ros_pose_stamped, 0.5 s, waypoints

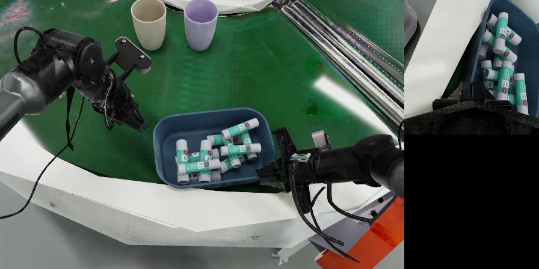R 266 -167 71, 20 63 -75, 81 33 49, 4. L 369 102 132, 18 -18 -97, 71 71 0, 27. Camera 3 2 730, 47 -7 -88, -3 -100 6
right_pose: {position: {x: 0.2658, y: -0.1669, z: 0.0707}, orientation: {x: -0.467, y: -0.810, z: -0.345, w: 0.077}}
right_gripper: {position: 0.0037}
left_pose: {position: {x: 0.3692, y: 0.1022, z: 0.1323}, orientation: {x: 0.380, y: 0.916, z: -0.051, w: 0.119}}
left_gripper: {position: 0.0272}

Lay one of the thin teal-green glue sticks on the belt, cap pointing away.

right_pose: {position: {x: 0.2659, y: -0.1667, z: 0.0709}, orientation: {x: -0.467, y: -0.810, z: -0.345, w: 0.077}}
right_gripper: {position: 0.0006}
left_pose: {position: {x: 0.3160, y: -0.0034, z: 0.1152}, orientation: {x: 0.588, y: 0.801, z: -0.050, w: 0.098}}
left_gripper: {position: 0.0269}
